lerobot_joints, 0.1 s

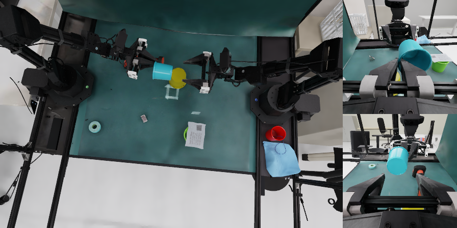R joints -10 -3 57 -13 -52 8, 34 -48 206, -1 100 -2, 100 1 1, 67. L joints 25 -5 58 41 -59 -24, 58 63 203, -16 -99 -3, -99 16 1, 1. Camera -312 -18 949, 23 1 -97, 9 -100 1
{"right_j1.pos": -10.1, "right_j2.pos": -2.8, "right_j3.pos": 57.3, "right_j4.pos": -13.1, "right_j5.pos": -51.9, "right_j6.pos": 7.9, "right_grip.pos": 100, "left_j1.pos": 25.3, "left_j2.pos": -4.9, "left_j3.pos": 57.6, "left_j4.pos": 40.8, "left_j5.pos": -59.3, "left_j6.pos": -24.1, "left_grip.pos": 2}

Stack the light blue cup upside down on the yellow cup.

{"right_j1.pos": -10.1, "right_j2.pos": -2.8, "right_j3.pos": 57.3, "right_j4.pos": -13.1, "right_j5.pos": -51.9, "right_j6.pos": 7.9, "right_grip.pos": 100, "left_j1.pos": 25.8, "left_j2.pos": -4.9, "left_j3.pos": 56.6, "left_j4.pos": 40.9, "left_j5.pos": -59.5, "left_j6.pos": -24.5, "left_grip.pos": 0}
